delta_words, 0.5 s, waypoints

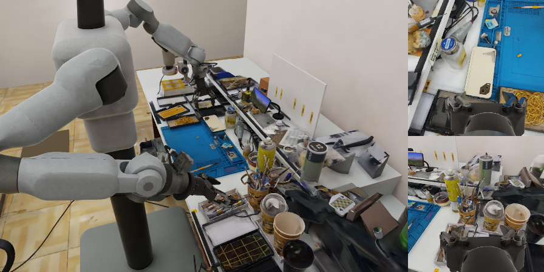R 69 644 636, 67 60 43, 55 -2 -83, 89. L 8 787 1383, 20 91 -36, -88 1 -48, 88. Camera 852, 0 57 82, 100 1 0

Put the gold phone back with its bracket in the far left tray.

L right 19 down 5 near 7 tipnear 1 cw 8 open 1
